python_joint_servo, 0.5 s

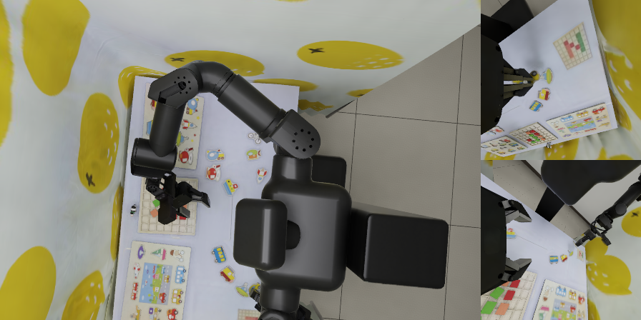R joints -102 -33 124 -110 -67 14 54, 254 -4 206, -62 45 -64, 77 51 -39, 80. L joints 100 23 18 -146 95 3 14, 34 288 86, 48 -13 -87, 78 -41 48, 7. Camera 129 -119 1473, 0 -5 -100, -100 -10 0
right.servo_j([-1.783, -0.584, 2.169, -1.911, -1.162, 0.237, 0.939])
right.gripper.move(0.080)
left.servo_j([1.746, 0.398, 0.317, -2.550, 1.655, 0.045, 0.249])
left.gripper.move(0.007)

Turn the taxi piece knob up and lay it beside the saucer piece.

right.servo_j([-1.865, -0.594, 2.194, -1.985, -1.119, 0.320, 0.877])
right.gripper.move(0.081)
left.servo_j([1.637, 0.395, 0.242, -2.579, 1.519, 0.013, 0.621])
left.gripper.move(0.000)
